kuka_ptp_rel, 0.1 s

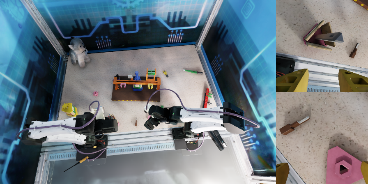R joints 69 61 27 -25 6 21, 102 -77 56, 26 44 -86, 75 -65 -10, 87. L joints -90 49 50 -81 -22 -106, 64 171 163, 38 -16 -91, 25 -93 27, 34. Camera -185 9 982, 46 -2 -89, -9 -100 -2

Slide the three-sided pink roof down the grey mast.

R: PTP_REL {A1 0.48, A2 -1.35, A3 -0.48, A4 -0.71, A5 0.64, A6 0.53}
R: GRIP(87.2)
L: GRIP(34.7)
